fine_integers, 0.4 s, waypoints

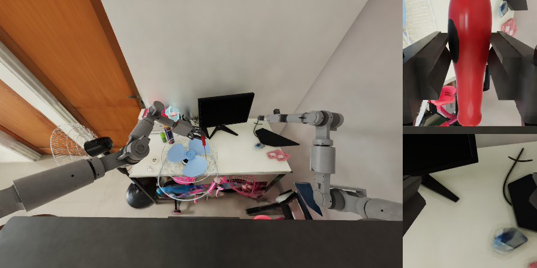R 745 -389 322, 72 10 -69, 4 -99 -10, 74. L 687 10 214, 7 -79 -61, 7 -61 79, 28. Base. Camera 106 2 929, 64 2 -76, 1 -100 -1
74487,-38902,32187,-27905,85,-11815,7420,68712,1031,21398,22244,1187,410,2767,0,0,0

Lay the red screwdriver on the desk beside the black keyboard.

69165,-19439,26908,-25701,386,-8139,7420,68841,1225,21388,22249,1196,418,0,14,-59,29
